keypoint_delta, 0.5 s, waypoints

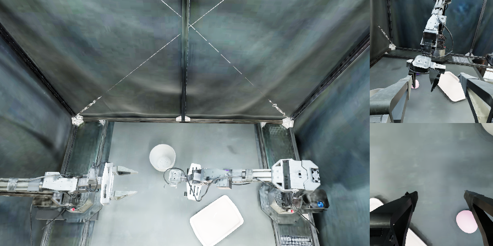R 39 1053 218, -30 95 4, 13 0 99, 67. L -167 851 187, 100 -2 7, 6 -13 -99, 67. Camera 1135, 2 89 46, 100 -2 0

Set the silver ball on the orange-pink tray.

R574490550540511500567509494 L500500500500500500500500500
